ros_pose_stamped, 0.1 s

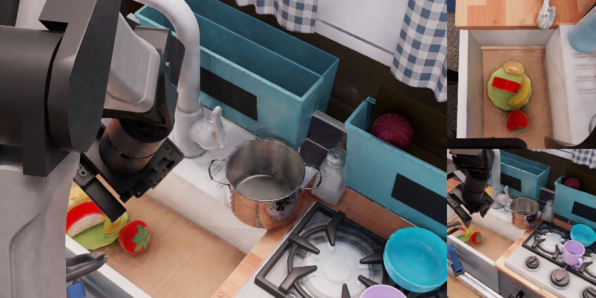R 312 204 3, 4 46 -89, 100 -5 2, 65. Camera -1 -172 673, 51 39 -77, 60 -80 0
pose: {position: {x: 0.3117, y: 0.2041, z: 0.0028}, orientation: {x: -0.702, y: -0.671, z: -0.179, w: 0.158}}
gripper: {position: 0.0646}

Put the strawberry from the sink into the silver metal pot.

pose: {position: {x: 0.3015, y: 0.2020, z: -0.0079}, orientation: {x: -0.701, y: -0.674, z: -0.163, w: 0.166}}
gripper: {position: 0.0647}
